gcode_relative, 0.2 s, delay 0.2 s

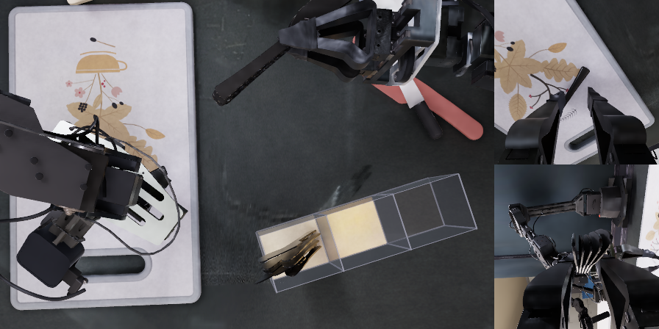R 29 -50 221, 12 99 0, -1 0 -100, 18. L -83 109 53, 0 -3 -100, -60 -80 2, 25. Camera -116 -2 709, 7 -2 -100, 0 -100 2

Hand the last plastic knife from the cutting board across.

T1 G91 G1 X0.0 Y0.0 Z0.0 A0.0 B0.0 C0.0 S0.0
T2 G91 G1 X0.0 Y-0.1 Z0.4 A-0.3 B0.2 C0.1 S25.2
